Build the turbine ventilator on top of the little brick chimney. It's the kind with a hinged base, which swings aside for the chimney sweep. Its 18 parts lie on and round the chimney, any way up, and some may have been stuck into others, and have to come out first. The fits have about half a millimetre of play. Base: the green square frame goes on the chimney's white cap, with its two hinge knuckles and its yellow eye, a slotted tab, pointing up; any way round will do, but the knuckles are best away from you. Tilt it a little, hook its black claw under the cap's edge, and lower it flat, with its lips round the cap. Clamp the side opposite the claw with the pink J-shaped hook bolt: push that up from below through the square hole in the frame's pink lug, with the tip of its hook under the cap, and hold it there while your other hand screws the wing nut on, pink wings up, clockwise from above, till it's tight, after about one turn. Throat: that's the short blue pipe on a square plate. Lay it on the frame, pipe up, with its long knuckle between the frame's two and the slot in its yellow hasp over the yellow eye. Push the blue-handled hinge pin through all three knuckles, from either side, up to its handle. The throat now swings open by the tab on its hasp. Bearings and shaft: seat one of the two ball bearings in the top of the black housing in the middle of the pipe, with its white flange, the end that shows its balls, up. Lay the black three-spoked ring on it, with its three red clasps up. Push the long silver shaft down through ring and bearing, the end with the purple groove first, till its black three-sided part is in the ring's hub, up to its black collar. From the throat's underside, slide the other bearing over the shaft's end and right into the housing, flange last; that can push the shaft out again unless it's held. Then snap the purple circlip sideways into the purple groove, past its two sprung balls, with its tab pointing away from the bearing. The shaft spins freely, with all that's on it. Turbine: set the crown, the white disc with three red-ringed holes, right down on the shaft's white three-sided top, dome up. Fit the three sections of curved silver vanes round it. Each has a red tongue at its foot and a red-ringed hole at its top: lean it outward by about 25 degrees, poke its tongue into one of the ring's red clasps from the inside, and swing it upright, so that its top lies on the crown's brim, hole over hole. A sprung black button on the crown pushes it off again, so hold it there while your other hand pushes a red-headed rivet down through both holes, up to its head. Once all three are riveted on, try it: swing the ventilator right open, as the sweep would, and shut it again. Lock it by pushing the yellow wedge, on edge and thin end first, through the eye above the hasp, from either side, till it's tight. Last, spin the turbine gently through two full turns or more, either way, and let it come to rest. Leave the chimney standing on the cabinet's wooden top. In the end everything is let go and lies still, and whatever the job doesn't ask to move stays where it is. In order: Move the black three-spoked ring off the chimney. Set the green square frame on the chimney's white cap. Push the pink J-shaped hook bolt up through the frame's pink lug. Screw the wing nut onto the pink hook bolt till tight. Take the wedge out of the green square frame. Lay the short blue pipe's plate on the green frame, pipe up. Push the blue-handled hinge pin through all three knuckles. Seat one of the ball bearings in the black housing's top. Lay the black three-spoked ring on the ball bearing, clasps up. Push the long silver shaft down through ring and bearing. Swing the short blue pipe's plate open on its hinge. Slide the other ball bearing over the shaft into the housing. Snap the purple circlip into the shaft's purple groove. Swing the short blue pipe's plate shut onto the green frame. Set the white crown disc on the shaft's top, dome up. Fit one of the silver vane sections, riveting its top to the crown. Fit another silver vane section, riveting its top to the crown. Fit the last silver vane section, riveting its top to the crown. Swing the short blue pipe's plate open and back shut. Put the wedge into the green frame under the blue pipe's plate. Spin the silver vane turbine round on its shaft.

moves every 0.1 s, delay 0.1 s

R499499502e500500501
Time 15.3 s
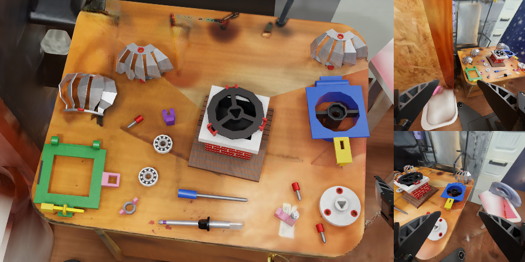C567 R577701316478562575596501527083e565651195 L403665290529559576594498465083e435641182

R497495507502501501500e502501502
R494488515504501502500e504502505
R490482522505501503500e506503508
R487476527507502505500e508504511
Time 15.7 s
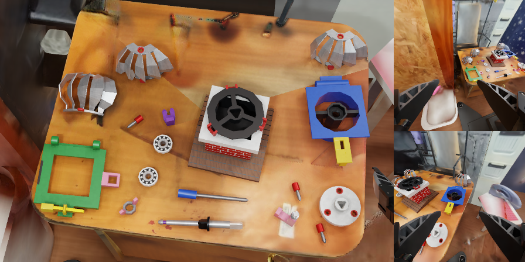C567 R576697321478558578597503525083e567652197 L403665290529559576594498465083e435641182

R484472531507502506500e509504513
R481470532507503507500e511504516
R478466534507503508500e513504518
R475467532506502508500e514504520
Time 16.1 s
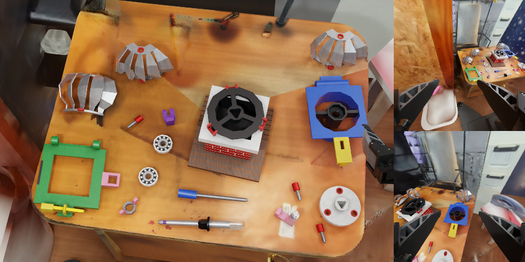C567 R570687333477548584597510521083e571653202 L403665290529559576594498465083e435641182

R473466531505501509500e515503522
R470469527503501509500e515502523
R468471523501501509500e516501524
R464475518499499509500e517500525
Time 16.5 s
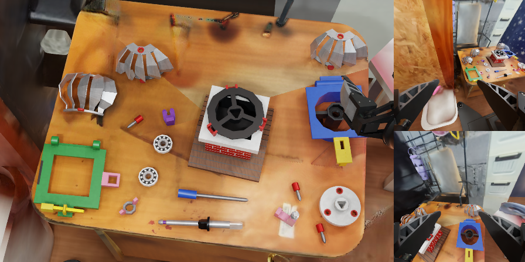C567 R559674345474541588596522518083e577654211 L403665290529559576594498465083e435641182

R464479513496498507500e517498526
R464485508494497505500e518497527
R463489502493496504500e518495526
R464496496490496502500e518493526
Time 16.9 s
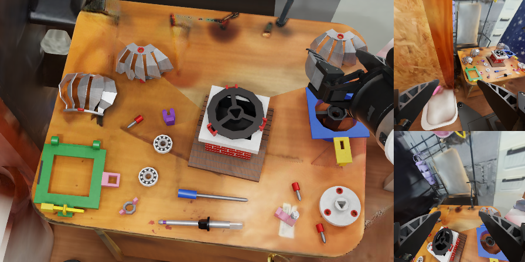C567 R543667349467545583592535517083e585653222 L403665290529559576594498465083e435641182

R466501490488495499500e517492526
R470505485488493497500e517490525
R475508480488492495500e517489523
R481512476487493492500e517487522
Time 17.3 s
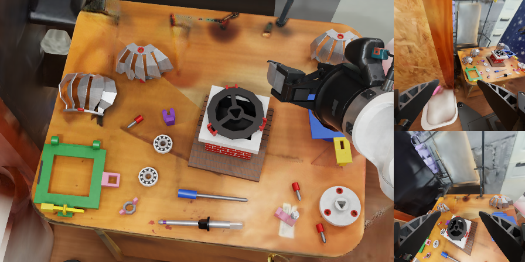C567 R531671342463562569592536517083e592649232 L403665290529559576594498465083e435641182

R486513473487493491500e516487521
R491514471488492490500e515486519
R498515470488491488500e514486517
R503515470489491487500e513486516
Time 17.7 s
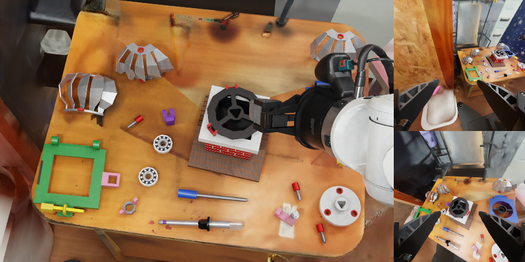C567 R528678330467579551594526521083e599643240 L403665290529559576594498465083e435641182

R508512472490492487500e512486514
R510511473491493488500e511486512
R512509476492493488500e510487510
R514508478493494489500e509488509
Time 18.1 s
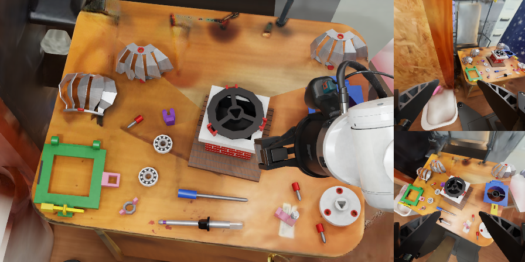C567 R532683318478591535595512528083e603638244 L403665290529559576594498465083e435641182

R514506482494495491500e508489507
R512505485495495492500e506491506
R510503489497496493500e505493505
R508501492498497495500e503494504
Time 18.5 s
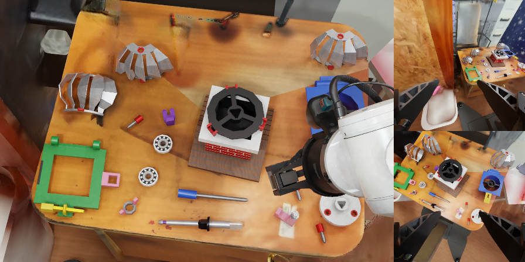C567 R538685311487595527594503533083e606634247 L403665290529559576594498465083e435641182

R504500495498498497500e502497502
R501500498e500499502
hold
hold
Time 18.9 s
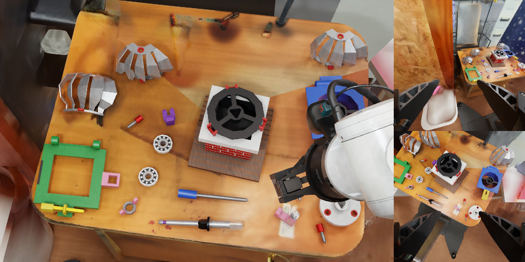C567 R539685310489596525594501535083e607633248 L403665290529559576594498465083e434641182

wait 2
L501499502e500501501
L505497508502501499500e499502503
L511493517505502498500e497504506
L517490526507503496500e496506510
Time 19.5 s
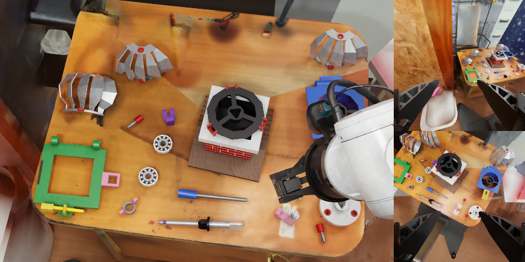C567 R539685310489596525594501535083e607633248 L405664293531556577593498464083e434642184

L523486532509504495500e494509514
L528481538510504494500e494510517
L533476542511505493500e492511520
L539471544513506492500e491511523
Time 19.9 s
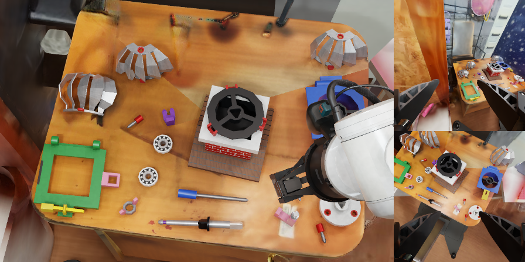C567 R539685310489596525594501535083e607633248 L416656309540541582591495458083e431646190

L544467545513507491500e491511526
L549462544513508490500e489511530
L553458542512508489500e489510532
L557456538511509488500e488508534
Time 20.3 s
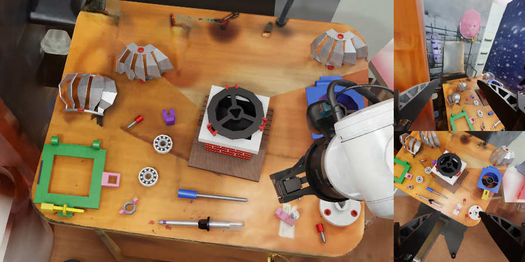C567 R539685310489596525594501535083e607633248 L436641327553518583585490448083e427650202

L561454533510510488500e488507536
L563455528508510488500e488505538
L565456522506511489500e487502539
L566459516504512490500e486499541
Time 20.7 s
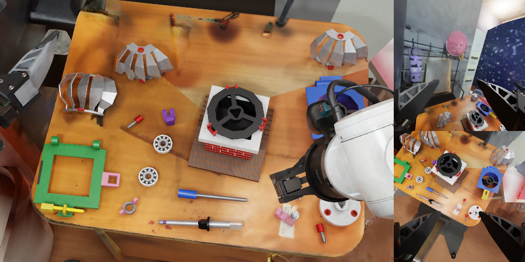C567 R539685310489596525594501535083e607633248 L462622339566498575574482435083e422652217

L567464510501512491500e487496541
L567472505498512493500e487493540
L565479499496512496500e487490539
L563488495494511498500e486487538
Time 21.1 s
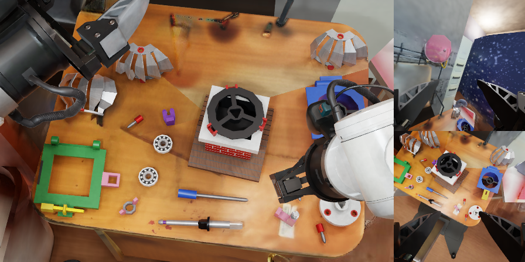C567 R539685310489596525594501535083e607633248 L490610342577492563559473424083e417649234

L560498491492510501500e486484536
L555509488490509504500e487481534
L548519485489508507500e487479532
L540529484488506510500e487477529
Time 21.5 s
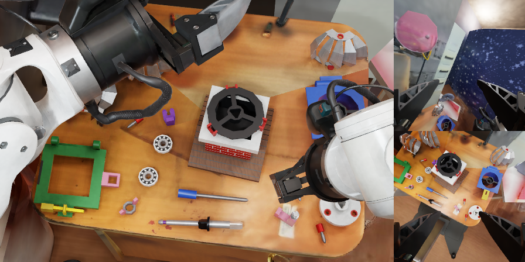C567 R539685310489596525594501535083e607633248 L511612338584501555551464422083e412643247

L531538484487505512500e487475526
L521545483487503514500e487474523
L509552485486500517500e487473520
L499554485487499518500e488472518
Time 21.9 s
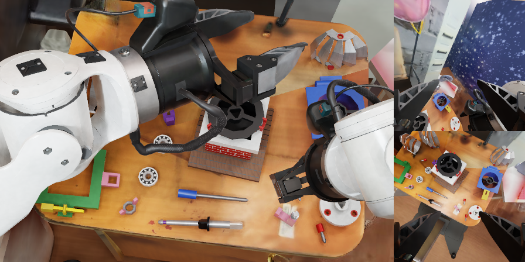C567 R539685310489596525594501535083e607633248 L522629331584528547555458428083e406633257

L488556486487498519500e488473514
L478557486487497520500e489473511
L470554487488496520500e489474509
L462551488489494520500e490475506
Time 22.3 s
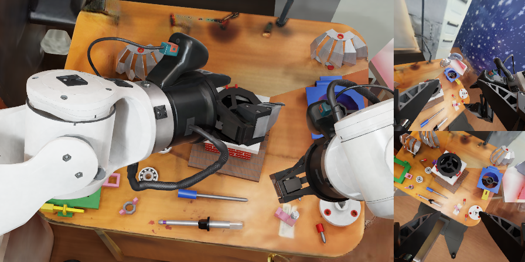C567 R539685310489596525594501535083e607633248 L514656324567562541571463440083e401620263

L457547487490493520500e491477504
L454541486490494519500e491478502
L453535486491494518500e492480501
L453530488492493517500e493482499
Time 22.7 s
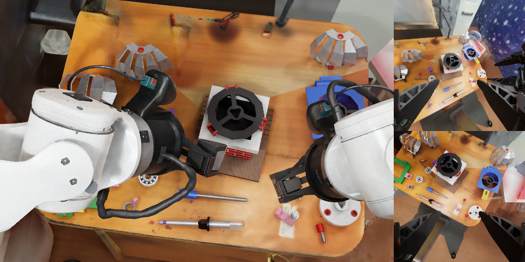C567 R539685310489596525594501535083e607633248 L494675319542584535585478452083e398611264

L456525487492494515500e494484499
L458520487493494513500e494485497
L462517488494495511500e494487497
L469512490495496509500e496490497
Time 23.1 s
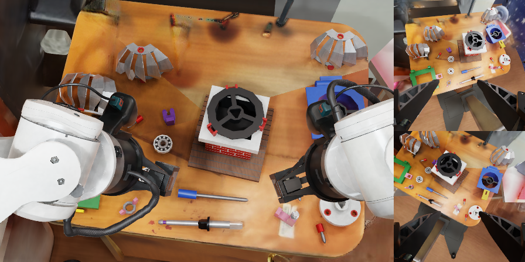C567 R539685310489596525594501535083e607633248 L477684313522593528592490461083e395605264

L475508492496497508500e497493498
L482506494498497506500e498495499
L489504496499498503500e498496499
L496501498e499498499
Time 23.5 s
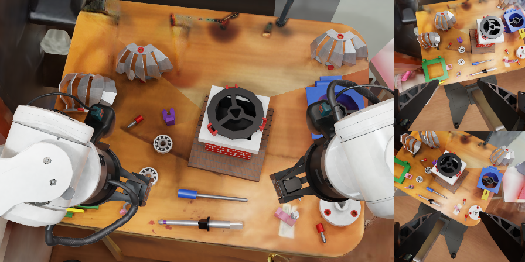C567 R539685310489596525594501535083e607633248 L469687310512596525594497465083e394603263

hold
hold
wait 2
R496505514503497501460
R491510528505494503460
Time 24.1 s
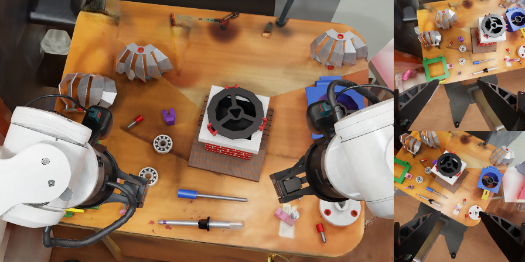C567 R538686311489596527593501536076e606633248 L469687310512596525594497465083e394603263

R491512527504495503463e501491516
R494511529505495501482e501489519
R493512531505494501493
R492511529504495501500
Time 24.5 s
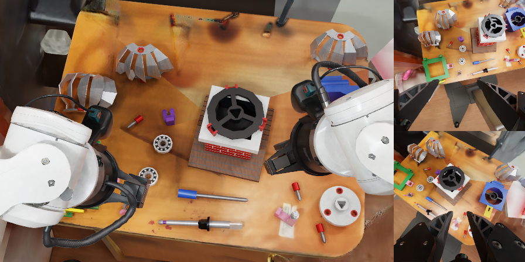C567 R534691325481593533589501546031e605632255 L469687310512596525594497465083e394603263

R491512529504496502500
R491512530504495502500e496489521
R493511527503496502500e498484523
R499505519503497500500
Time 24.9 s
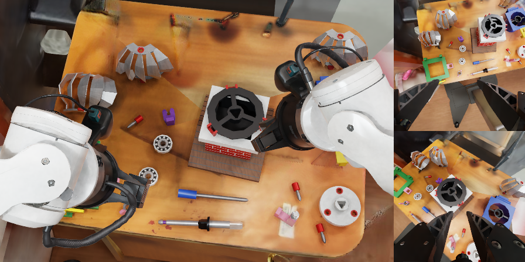C567 R529695337476590537585502552031e602630261 L469687310512596525594497465083e394603263

R499505515503498500500
R495505514503497501500
R496505513502497501500e499487514
R497504512e500485515
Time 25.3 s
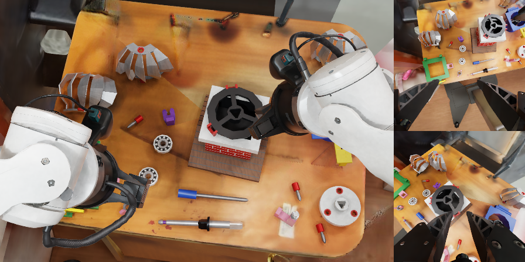C567 R528697342473588539583501555031e601628265 L469687310512596525594497465083e394603263

R501503511502499499500
R499502508502498500500
R499503505
R499502506501499501500
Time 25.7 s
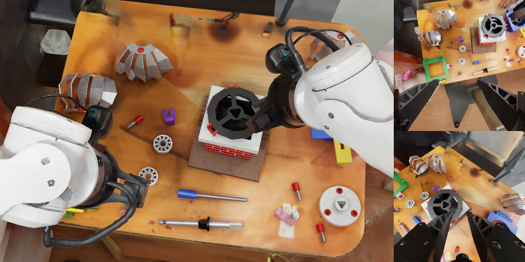C567 R527699346472587540582500557031e601624269 L469687310512596525594497465083e394603263

R498501506e500490508
R499502506e500489509
R501501506501499499500
R500501502
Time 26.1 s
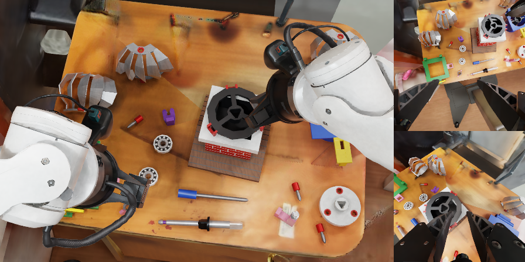C567 R526699348471587540581500558031e600622271 L469687310512596525594497465083e394603263

hold
hold
hold
R498506504
R496512506
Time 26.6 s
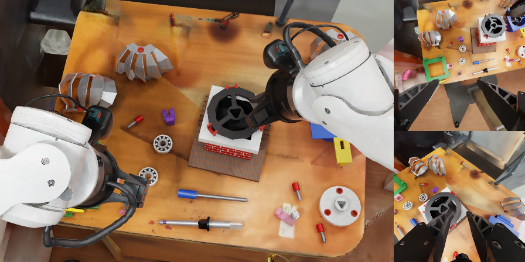C567 R526700348471587540581500559031e599622272 L469687310512596525594497465083e394603263

R495513505500500501500
R497511504
R498511503
R499507501
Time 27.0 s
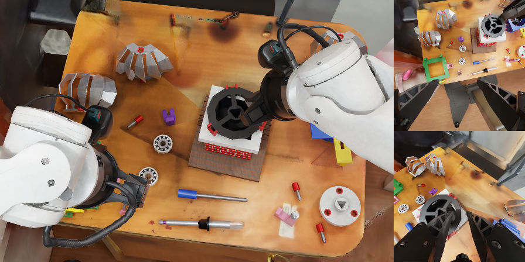C567 R524704351470586541581500559031e597623274 L469687310512596525594497465083e394603263

R499506500
R498506501e497497505
R498507501e497497505
R499505503
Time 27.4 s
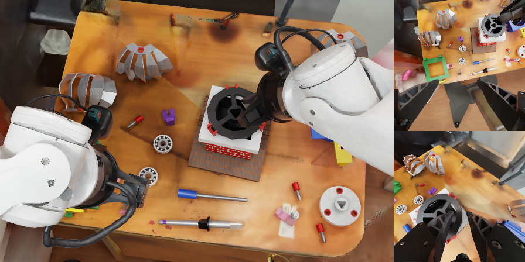C567 R524707351470586540581501559031e595623275 L469687310512596525594497465083e394603263

R499503501
R499502500
R499502501
R499502500
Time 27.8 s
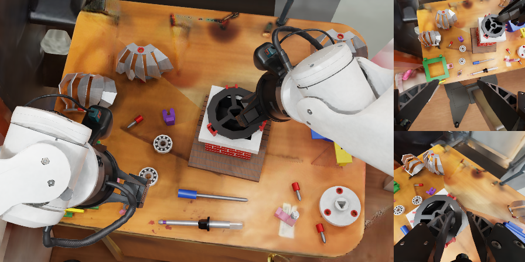C567 R523708352470586541581501559031e595623275 L469687310512596525594497465083e394603263

hold
R500501500501501500469
R500501500501501500469
R499501498500500500484
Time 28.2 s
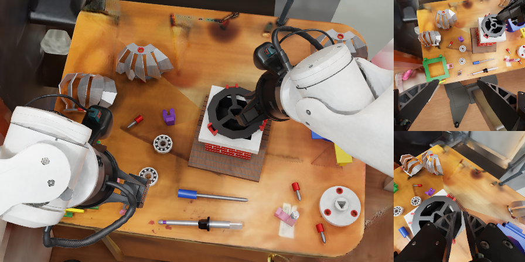C567 R523708352471586542581500558013e594624275 L469687310512596525594497465083e394603263

R499501498499500500488
R499501498499500500488
R499501498500500500488
hold
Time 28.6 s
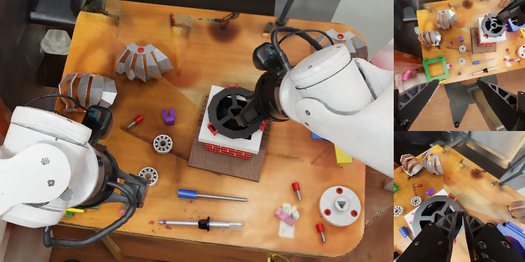C567 R523708352471586542581500558013e594624275 L469687310512596525594497465083e394603263

hold
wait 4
R503484502499502500490
R505468504499504500490
R511460519502508501490
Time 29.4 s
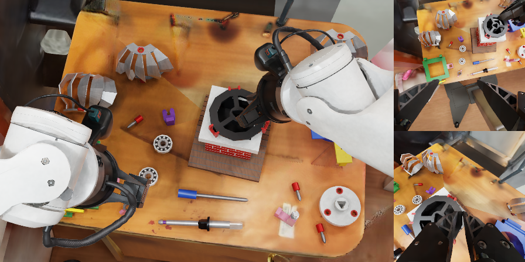C567 R525703352472587541583500555013e595623275 L469687310512596525594497465083e394603263

R517464526502511501490
R523481529501511500490
R524494531501510500490e497491508
R523501527501510500490e496492508
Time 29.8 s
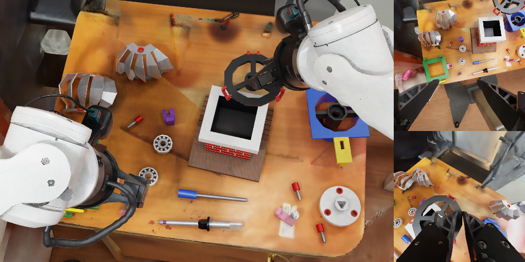C567 R533695362478586545591501542013e596620276 L469687310512596525594497465083e394603263

R521509524501509500490
R519519522501508500490
R520523521500508500490
R517527517500507500490
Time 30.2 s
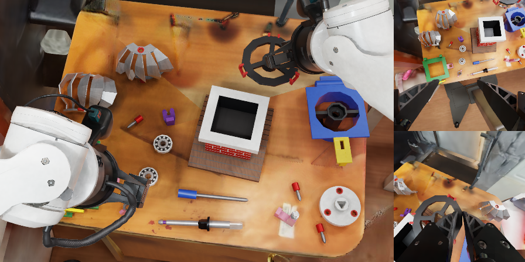C567 R541702371483586548595501531013e592621279 L469687310512596525594497465083e394603263

R514530514500506500490
R511532510499506500490
R509520508500504499490
R506516505500503499490
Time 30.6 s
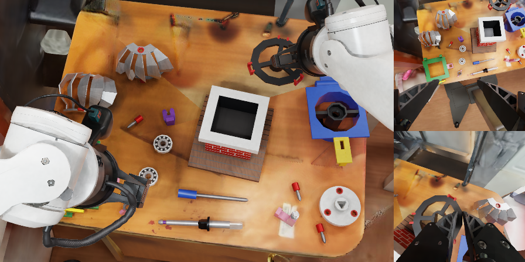C567 R545713375487586549597500524013e586624281 L469687310512596525594497465083e394603263

R504516505
R503517503500502500490
R504513503500503500490
R502510502
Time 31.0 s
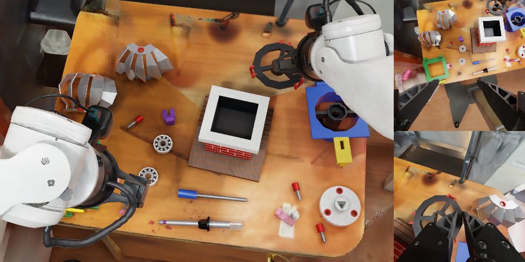C567 R546719376489586550598500521013e582627282 L469687310512596525594497465083e394603263

R502508502
R502507502501501500490
R502505502
R501505502500501500490
